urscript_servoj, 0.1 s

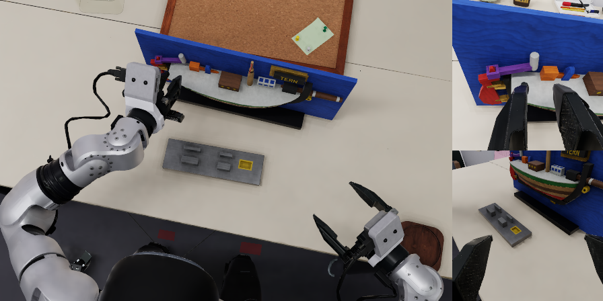R joints 19 -60 -22 -12 56 3 58, 239 -209 155, 61 77 -19, 78 -63 -3, 80. L joints -49 50 -31 -16 -93 29 50, 397 105 169, 89 -18 -41, -12 -98 18, 20. Camera 82 -54 940, 26 5 -96, 20 -98 0
servoj([0.3342, -1.0497, -0.3784, -0.2023, 0.9716, 0.0566, 1.0049]) # right
rq_move(4) # right
servoj([-0.8560, 0.8731, -0.5402, -0.2853, -1.6296, 0.5032, 0.8809]) # left
rq_move(192) # left

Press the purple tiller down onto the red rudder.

servoj([0.3419, -1.0549, -0.4050, -0.1925, 0.9688, 0.0493, 1.0065]) # right
rq_move(0) # right
